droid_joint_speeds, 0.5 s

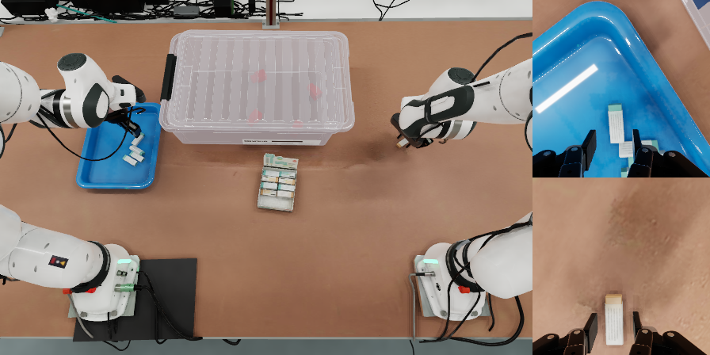R joints 26 15 -16 -147 16 160 -129, 433 -464 19, -1 2 -100, 82 57 0, 42. L joints -15 7 10 -147 -3 154 33, 448 496 66, -1 -2 -100, -57 -82 2, 42. Camera -82 21 1040, 35 1 -94, 0 -100 -1

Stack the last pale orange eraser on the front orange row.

[-0.01, 0.01, 0.01, 0.00, 0.01, 0.00, 0.00, 0.98, 0.00, 0.00, 0.00, 0.00, 0.00, 0.00, 0.00, 0.53]
